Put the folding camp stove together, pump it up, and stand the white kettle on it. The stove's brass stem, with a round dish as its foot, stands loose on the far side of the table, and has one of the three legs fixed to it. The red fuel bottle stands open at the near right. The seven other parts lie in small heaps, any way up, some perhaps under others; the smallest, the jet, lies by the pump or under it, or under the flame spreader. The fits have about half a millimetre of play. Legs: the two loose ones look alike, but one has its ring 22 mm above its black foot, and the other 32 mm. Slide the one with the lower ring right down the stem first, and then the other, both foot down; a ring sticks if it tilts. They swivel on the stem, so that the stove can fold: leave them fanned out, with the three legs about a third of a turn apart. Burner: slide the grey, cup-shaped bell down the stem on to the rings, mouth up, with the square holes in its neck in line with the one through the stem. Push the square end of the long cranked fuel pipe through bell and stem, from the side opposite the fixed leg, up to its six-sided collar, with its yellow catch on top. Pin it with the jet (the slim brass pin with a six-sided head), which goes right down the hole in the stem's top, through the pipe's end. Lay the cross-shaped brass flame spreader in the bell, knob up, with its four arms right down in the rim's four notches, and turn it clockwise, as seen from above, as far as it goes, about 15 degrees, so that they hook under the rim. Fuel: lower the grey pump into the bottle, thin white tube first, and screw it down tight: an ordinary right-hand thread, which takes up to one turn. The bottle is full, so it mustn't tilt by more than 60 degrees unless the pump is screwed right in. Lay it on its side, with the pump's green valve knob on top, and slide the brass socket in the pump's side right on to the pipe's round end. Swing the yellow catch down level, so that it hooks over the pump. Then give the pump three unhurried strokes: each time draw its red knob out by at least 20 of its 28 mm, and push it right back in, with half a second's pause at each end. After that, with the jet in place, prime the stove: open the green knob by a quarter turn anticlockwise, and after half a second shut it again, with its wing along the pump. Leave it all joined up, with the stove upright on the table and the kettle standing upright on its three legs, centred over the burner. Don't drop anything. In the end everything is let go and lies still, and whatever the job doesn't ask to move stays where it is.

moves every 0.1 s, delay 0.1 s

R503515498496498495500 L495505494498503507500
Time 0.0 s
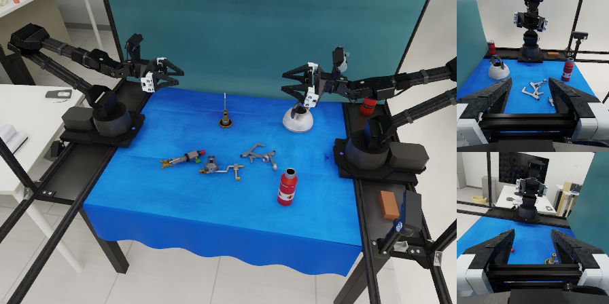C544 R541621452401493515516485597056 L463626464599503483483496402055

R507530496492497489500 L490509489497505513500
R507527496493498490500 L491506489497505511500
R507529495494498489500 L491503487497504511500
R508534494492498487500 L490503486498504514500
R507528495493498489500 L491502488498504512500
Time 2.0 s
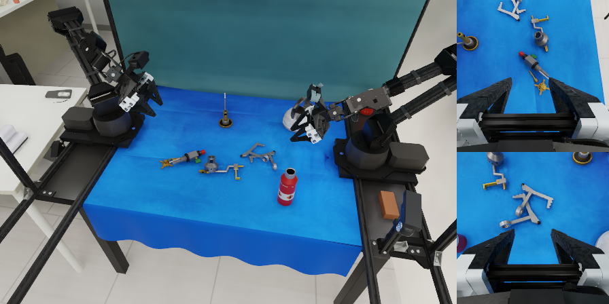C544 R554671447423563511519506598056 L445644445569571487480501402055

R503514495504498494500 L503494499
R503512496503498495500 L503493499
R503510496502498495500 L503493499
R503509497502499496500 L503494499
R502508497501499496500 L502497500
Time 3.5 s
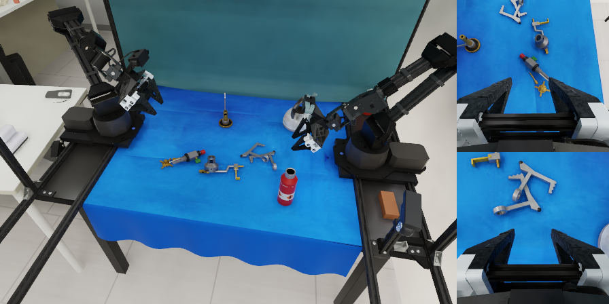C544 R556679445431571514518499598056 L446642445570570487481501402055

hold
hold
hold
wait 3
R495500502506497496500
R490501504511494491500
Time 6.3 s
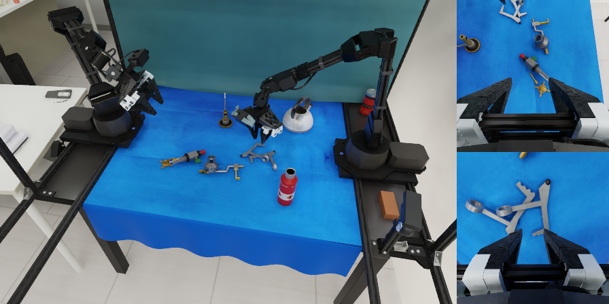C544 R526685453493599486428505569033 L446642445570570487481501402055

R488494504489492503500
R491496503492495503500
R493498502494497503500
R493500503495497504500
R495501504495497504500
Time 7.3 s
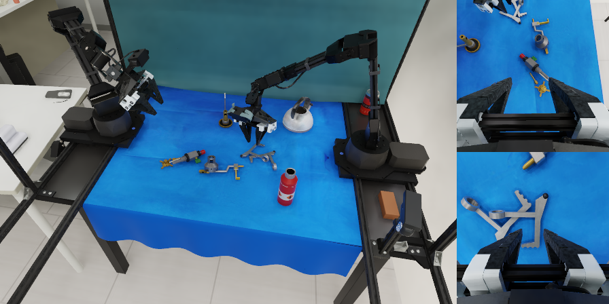C544 R522688453494595470419513557033 L446642445570570487481501402055

R498493504
R498493504
R498493503
R497493501
R498494500
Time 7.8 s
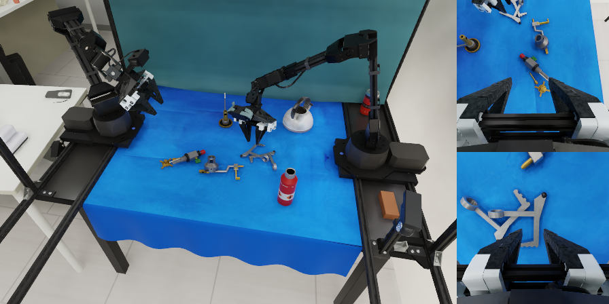C544 R522688454493595469419513558033 L446642445570570487481501402055

R499496500
R499497501
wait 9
R499507500500500499500
R499514500500500498500
R500515499
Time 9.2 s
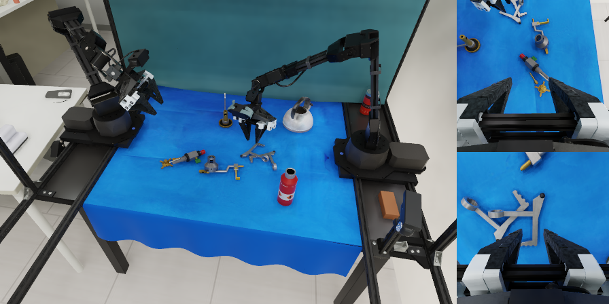C544 R521687455491595469419511558033 L446642445570570487481501402055

R501517499
R502517499500500497500
R502517499
R503517498
R503517497
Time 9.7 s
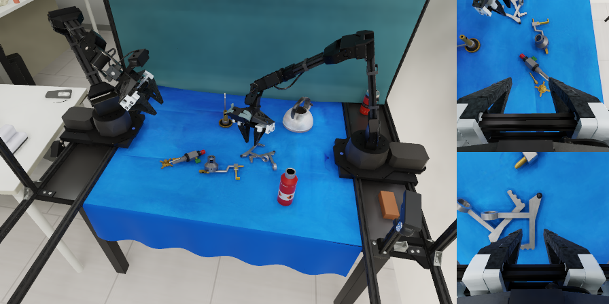C544 R520691455491595470420511558033 L446642445570570487481501402055

R504515496
R504515495
R504516495
R505515494499500497500
R506512494499500497500
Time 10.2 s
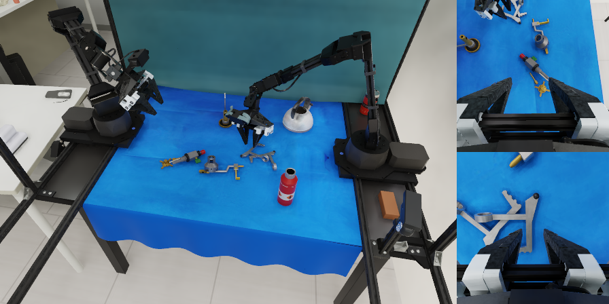C544 R519693456490595470420510559033 L446642445570570487481501402055

R506511494499499497500
R507511494499499497500
R506510494499499497500
R507511494499499496500
R505507495
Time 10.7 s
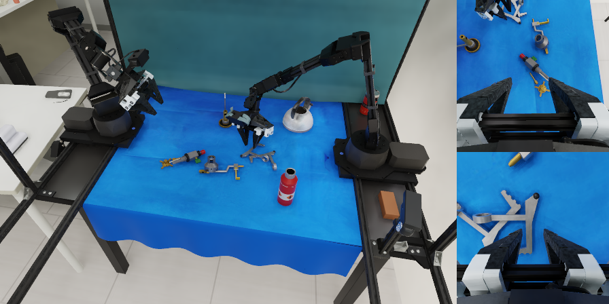C544 R520695455492595470420512559033 L446642445570570487481501402055

R504505495
R502502498
hold
hold
hold
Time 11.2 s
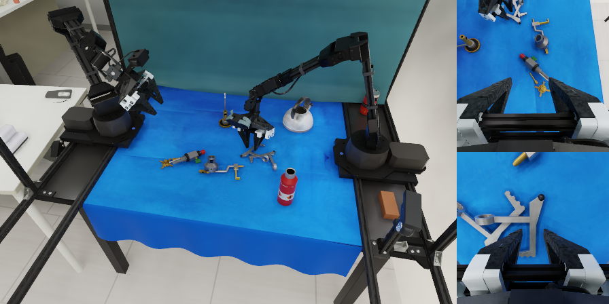C544 R521696454494595470420513558033 L446642445570570487481501402055

hold
R500500500500500500468
R500500500500501500468
R500500501500501500481
R500500500500500500491
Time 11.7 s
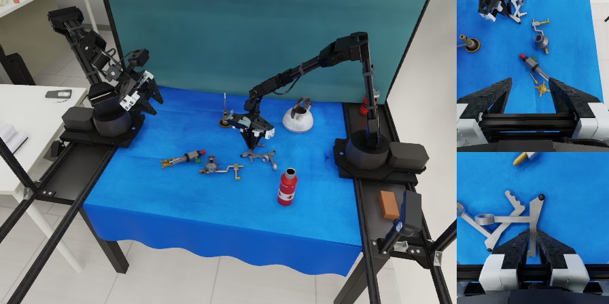C544 R521696454494595470420513558009 L446642445570570487481501402055

R500500500500500500492
R500500501500500501492
R500493500
R500484500
R500470500
R498458501
R495465502
R494478502
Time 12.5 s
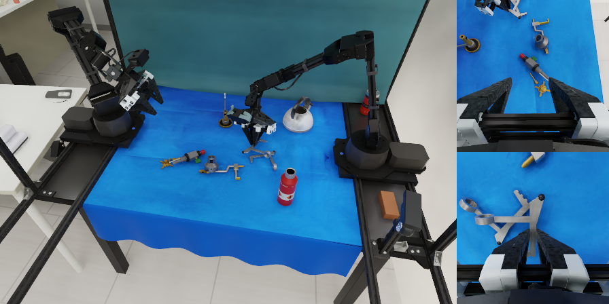C544 R522688454495595469420515558009 L446642445570570487481501402055

R495488502
R494490502
R495490502
R495490502
R496493501
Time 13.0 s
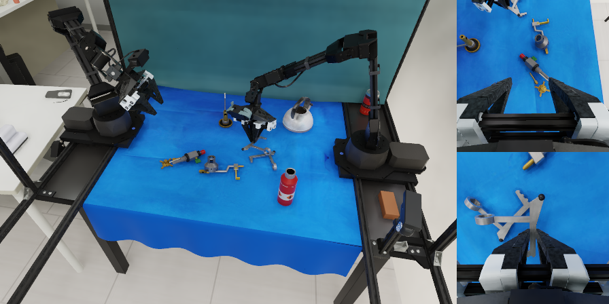C544 R522686454494595469420514558009 L446642445570570487481501402055

R497496501
R498497501
hold
hold
hold
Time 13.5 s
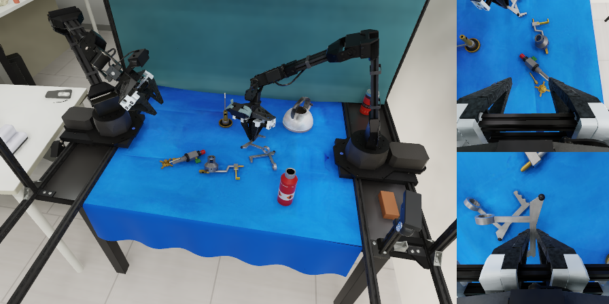C544 R521685454493595470420513558009 L446642445570570487481501402055

hold
R510502512
R519505523
R525507528500501498492
R529509534500502498492
R528509531
R528510529
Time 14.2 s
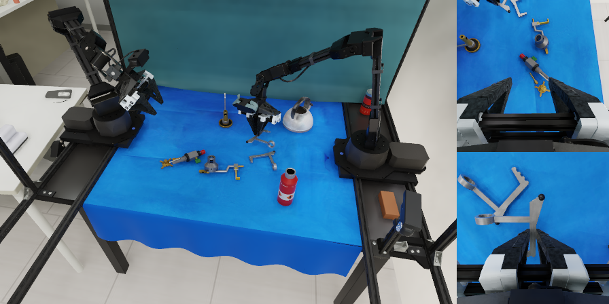C544 R528686464493595470419512557009 L446642445570570487481501402055

R520507519
R517511513
R516515511
R515516511
R515516511499501497492
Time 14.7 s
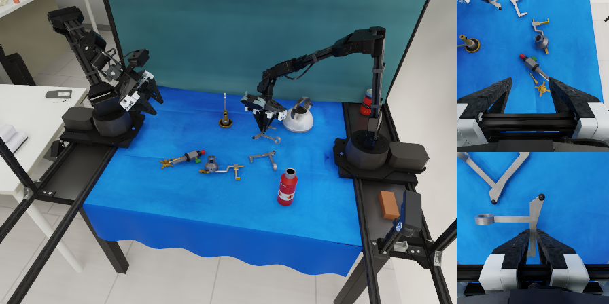C544 R533688471492595471419511557009 L446642445570570487481501402055

R514516507498501496492
R512515504498500496492
R510516502498500497492
R509518500498500497492
R509517501498501497492
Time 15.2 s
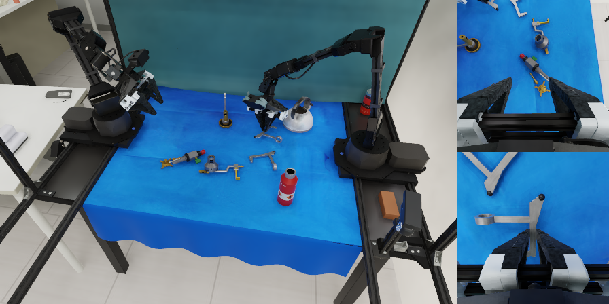C544 R535690473492595471419511557009 L446642445570570487481501402055

R509517500498501497492
R509518499498501497492
R509516500498501497492
R509514499498500497492
R509512498497500497492
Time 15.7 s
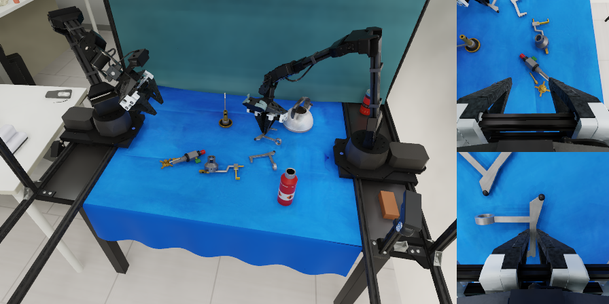C544 R535693473492596472419510558009 L446642445570570487481501402055

R509511498497500497492
R509511499498501497492
R510511499498501496492
R507508500498501497492
R504504500
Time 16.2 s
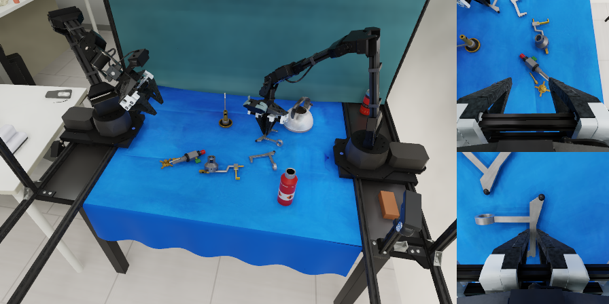C544 R536695473494595470420513558009 L446642445570570487481501402055

R503502500
hold
hold
R500501500500499500514
R499500500500500500510
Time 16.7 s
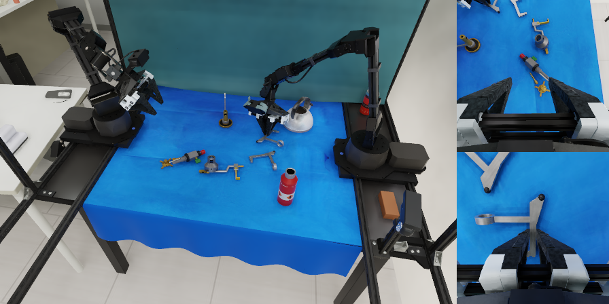C544 R537696473495595469420514558011 L446642445570570487481501402055

R500500500500500500507
hold
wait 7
R500489500 L504506505492497501500
R500477500 L508512511484495501500
R496474497503503498500 L511518517480492499500
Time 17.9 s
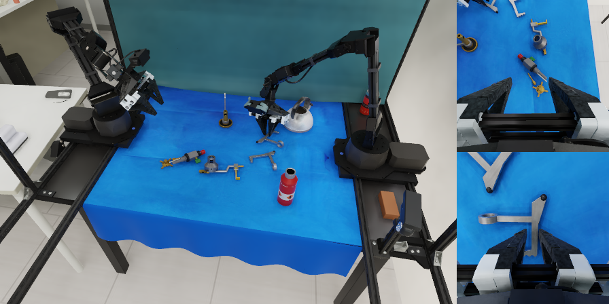C544 R538694472497595468420517557018 L447643446570569483483493402055

R492475494506507496500 L512520518479491497500
R489484487508509492508 L511521517480491495500
R486487482510510490508 L512522519481489494500
R485489480511510489505 L514523520483487493500
R485491480510511489500 L515525522484486492500
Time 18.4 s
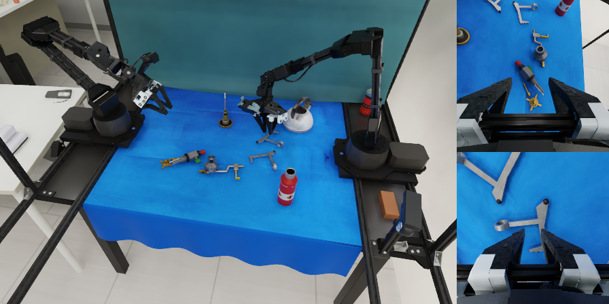C544 R536689467507597478435521573025 L453651455579557476497465406055

R486493480510511489507 L516528524487485492500
R487495480509511488507 L516530526490484493500
R490496486506506492500 L511521518494488495500
R490496486506506492500 L510522520499486496500
R488495485508509491500 L513525524502484496500
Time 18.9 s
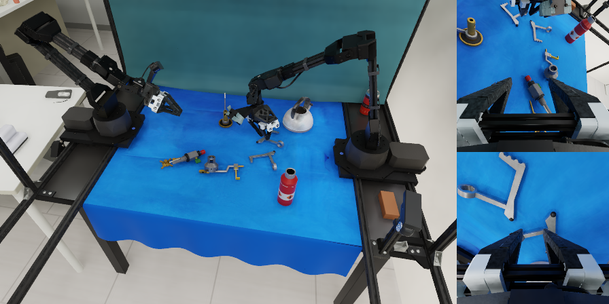C544 R533688460521597487452522585031 L460661464588545486509454411055

R489496487506507493500 L508522519502487498500
R489495484507507493500 L508520519507488498500
R489495483508509491500 L509522519513489498500
R490495487506506493500 L506517514511492499500
R489495484506506493500 L506513514513492499500
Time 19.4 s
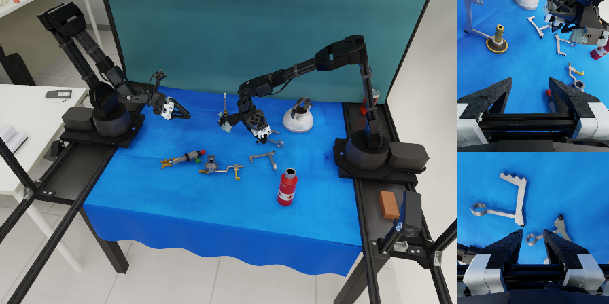C544 R531687453535594492468520593031 L465671473590542507524464410055

R489495485507509491500 L507512514515492499500
R490495487506507493500 L506508510512494498500
R491499489505505495500 L505506508512495498500
R491503490504504496500 L504506508512495499500
R492505492504504497500 L504505507512496499500
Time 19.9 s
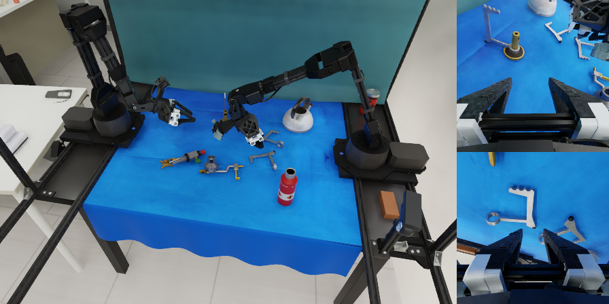C544 R528688449545589494482516597031 L468675477589539523532481407055

R493502492503502498500 L502503506509497499500
R494499495 L502503506509497499500
R495497497 L502503506510497499500
R495496498 L502504506511497499500
R495496498 L502503506511496499500
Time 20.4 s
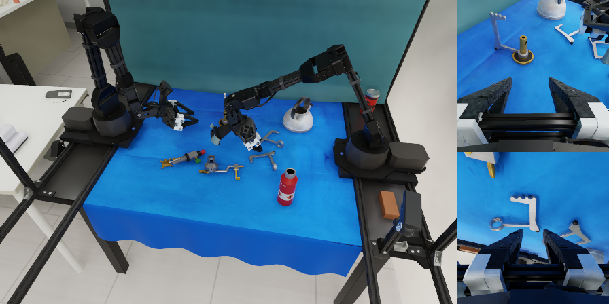C544 R528689448548588495485514598031 L470678480588534533536494407055

R495497498 L501501504508498499500
R496497499 L499499502504499499500
R497498499 L498498501
R498498500 L498498501
L498498500
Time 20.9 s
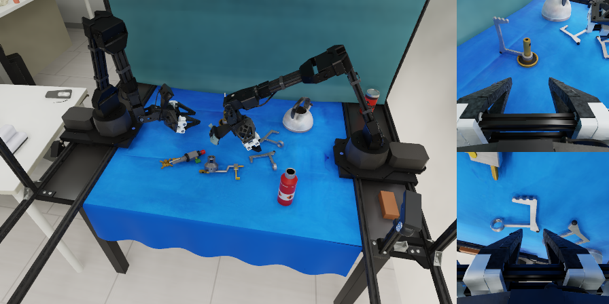C544 R527688447547588496484513598031 L470679480588531536538500408055

L498498501
L497498501
L498499501
L498499501
L498500501
hold
R502505499501501500500
R503511499
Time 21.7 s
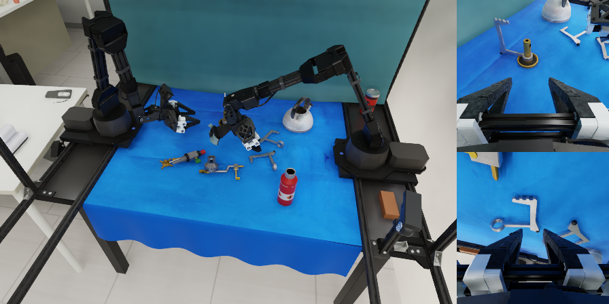C544 R527688447547588496484513598031 L470678480588531536538500408055

R504511499
R506513498
R508514498
R508514499
R508515499
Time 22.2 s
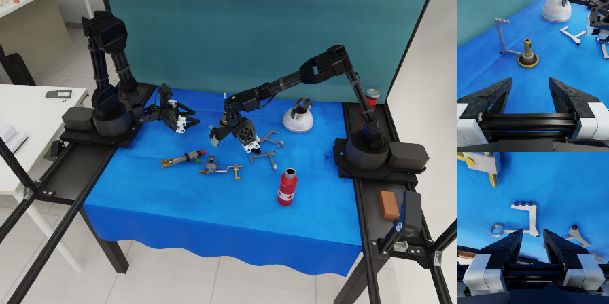C544 R527692447545589496484512598031 L470678480588531536538500408055

R509515499500501497500
R509515499500501497500
R509514499
R508511500
R507509500
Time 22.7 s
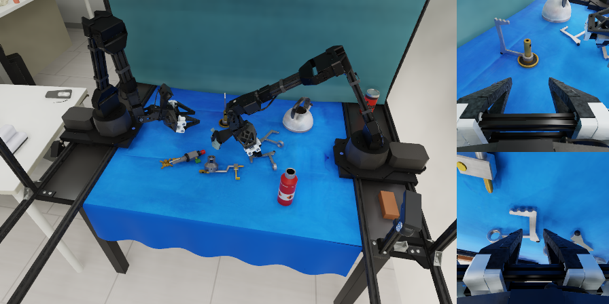C544 R528695447545589496485512598031 L470678480588531536538500408055

R506508499
R506508500
R506507500
R504505500
R502502500
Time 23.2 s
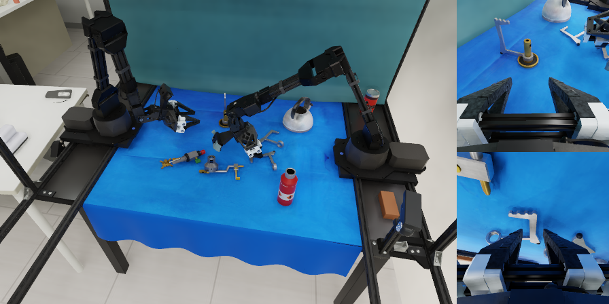C544 R529696446546589496485512598032 L470678480588531536538500408055

R502501500
hold
hold
hold
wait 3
R500500500500500500468
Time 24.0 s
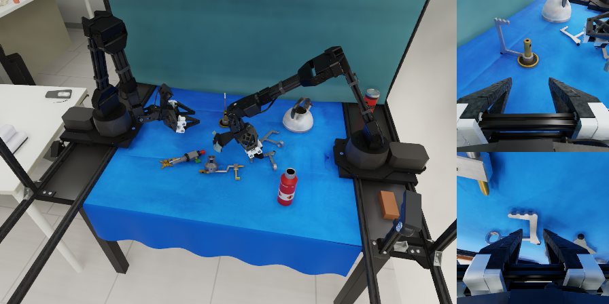C544 R529697446547588496485512598032 L470678480588531536538500408055

R500500501500500500468
R500500501500500500482
R500500500500500500491
R499499500500500500492
R499499500500500500492
R500493500
R499484500
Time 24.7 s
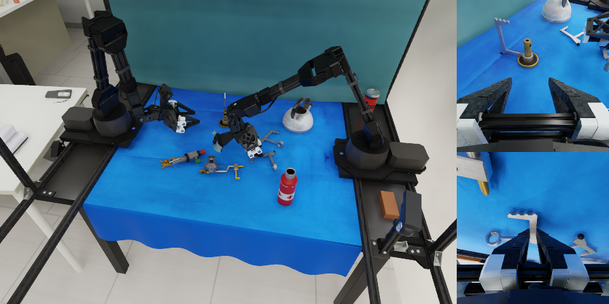C544 R530696446547588496485512598009 L470678480588531536538500408055

R499471500
R496458500
R494465500501500504492
R495479501501500504492
R494489499500500503492
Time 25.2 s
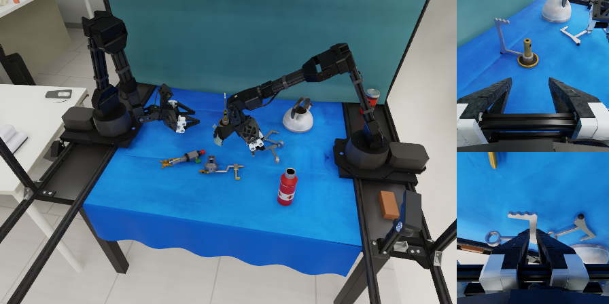C544 R531688447549587496486512598009 L470678480588531536538500408055

R496492500
R496492500
R495493500500500503491
R496494500
R497496500
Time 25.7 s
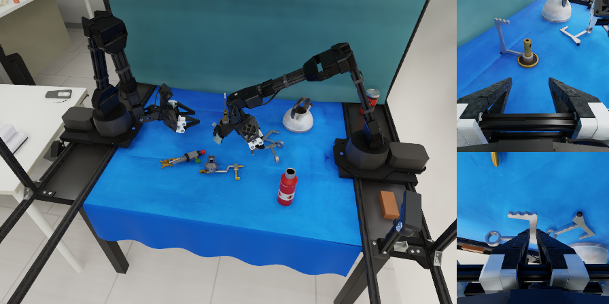C544 R530686447548588496486512598009 L470678480588531536538500408055

R499498500
hold
hold
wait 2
R498498503505505503491 L500500503501499500500
R497496508510510506491 L499501506500497500500
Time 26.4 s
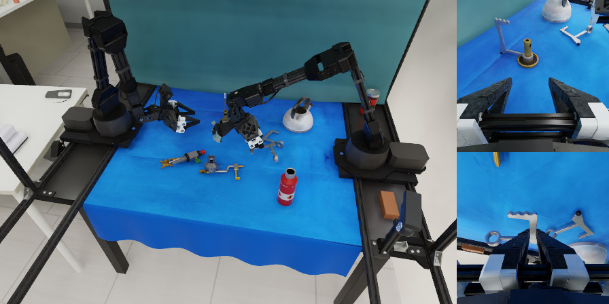C544 R529685447546589496488510599009 L470678480588531536538500408055

R496495511513513508491 L499500505
R498497512514514508491 L499501505
R497498511514514508491 L500501503
R498497512514514507491 L500501503
R497497511514513507491 L500501503
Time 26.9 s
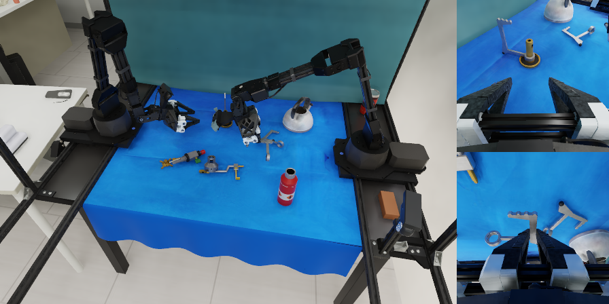C544 R526682452534594507511489599009 L470678481587531538540500408055

R497497512515513507491 L499501502
R497497511515513507491 L499501503
R497497512515513508491
R497497512515512508491
R497498512515513507491
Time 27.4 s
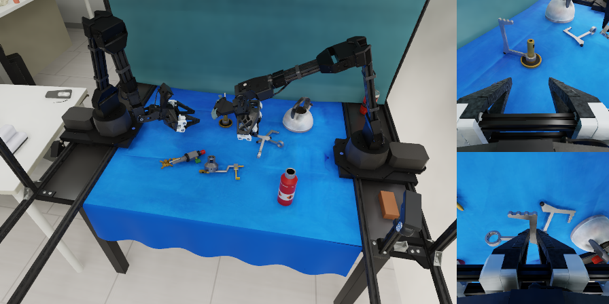C544 R524679458525595521536471589009 L470678482587531538540500409055

R496497512514513507491
R497497513514513507491
R496496513515513508491
R496496513516513508491
R496495512516512508491
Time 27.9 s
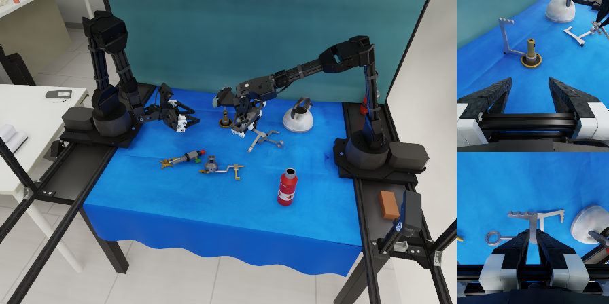C544 R522677463519591536559460570009 L470678482587531539540500409055

R496496513515513507491
R496496514515513507491
R495496514515513507491
R494497514516513507491
R493498513516513507491
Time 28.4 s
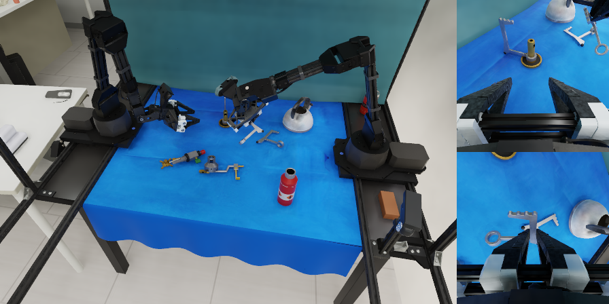C544 R520672469517584551579457545009 L470678482587531539540500409055

R493500513516513506491
R493499513516513506491
R493499514516513506491
R493499514516513506491
R493499513516513506491
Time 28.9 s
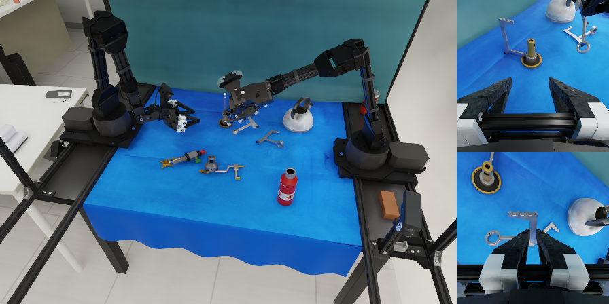C544 R518669474520574564591461516009 L470678482587531539540500409055

R493499513516513506491
R493499513516513506491
R493498513516513506491
R493498512516513506491
R494498513516514506491
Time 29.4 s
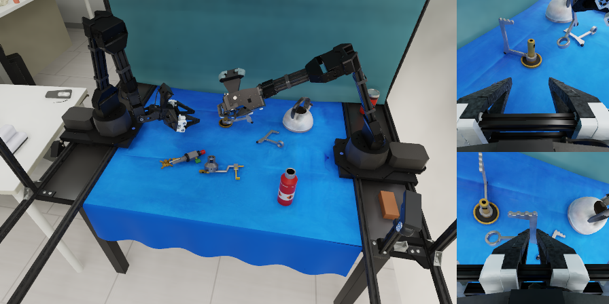C544 R516667479527562574595473487009 L470678482587531539540500409055

R494498514516514507491
R495499515516515506491
R496499515516514506491
R497499514514512505491
R498500513511510503491
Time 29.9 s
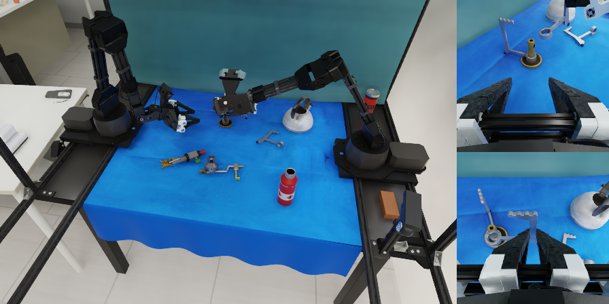C544 R513664483536550578593490463009 L470678482587531539540500409055

R498504511509508502491
R498509510508507502491
R498511509508506502491
R498510508507505501491
R500508507505503499491
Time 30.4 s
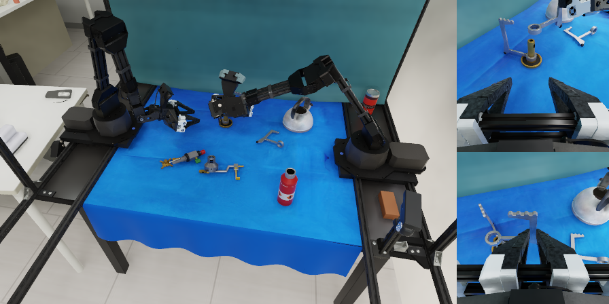C544 R513665485542545579588499453009 L470678482587531539540500409055

R500505506504501499491
R500505505503500498491
R500504505503500498491
R501505505502500498491
R500504504
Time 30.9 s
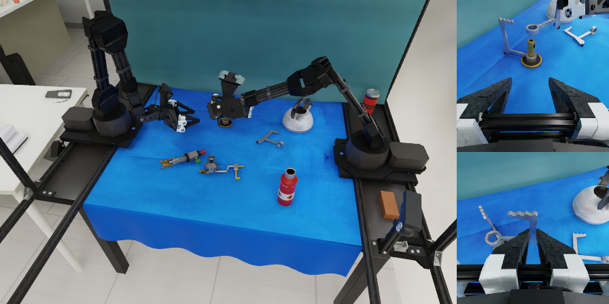C544 R512666486543544579588500453009 L470678482587531539540500409055

R500504504
R500503502
hold
hold
hold
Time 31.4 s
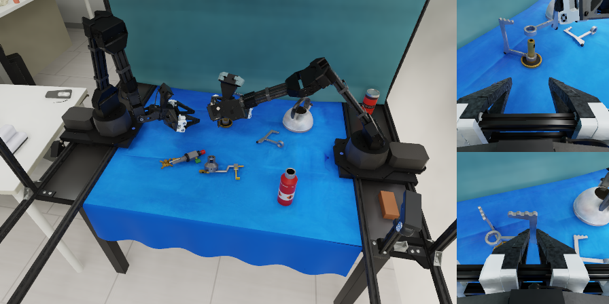C544 R513667487543542580588500452009 L470678482587531539540500409055

hold
R500503500
R500506500500500501491
R500507499
R501508499500499501491
R503510499
R503510498499499500491
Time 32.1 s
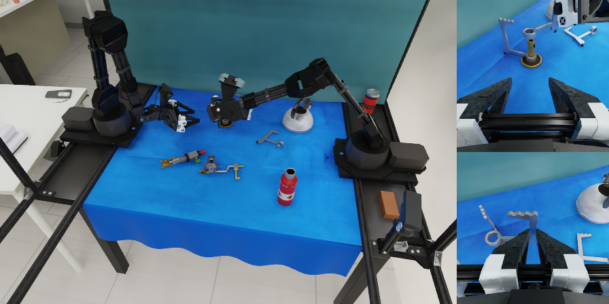C544 R512669487542543580588503453009 L470678482587531539540500409055

R502506498
R503505499
R503503499
R503503499
R503503498
R503503499
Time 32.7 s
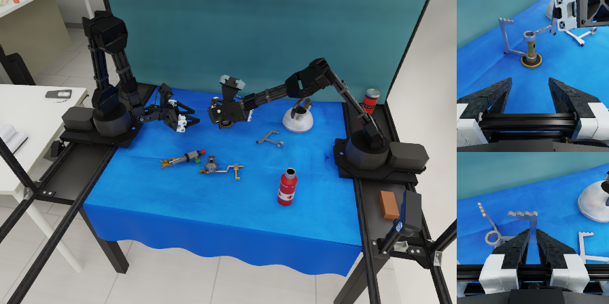C544 R512670487541543580588503453009 L470678482587531539540500409055

R502502499
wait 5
R500500500
R500502500
R501503499500500499491
R500506499
R500506500
R500509499500500498491
